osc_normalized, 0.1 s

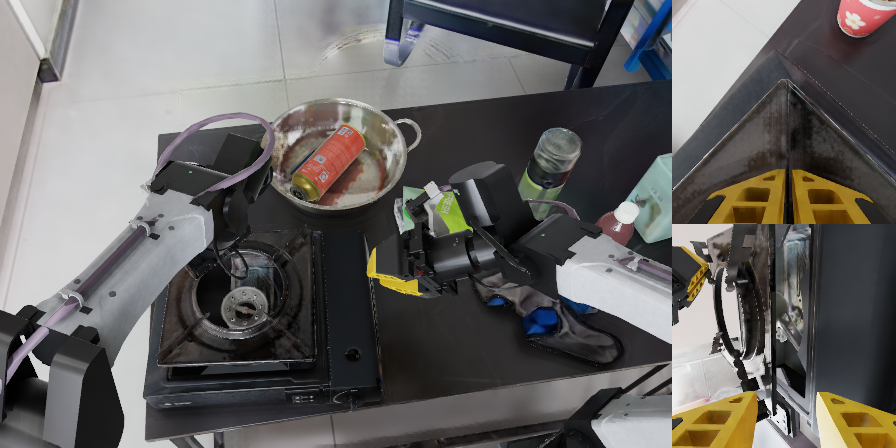R 252 -61 172, 22 80 -56, -7 -56 -82, 29. L 351 185 153, 38 30 -87, 59 -80 -2, 2. Camera -88 66 826, 55 -10 -83, -18 -98 0

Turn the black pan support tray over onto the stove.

[-0.001, 0.025, 0.007, 0.034, 0.006, -0.020, 0.25, 0.003, -0.007, 0.040, -0.101, 0.016, 0.009, 1.00]
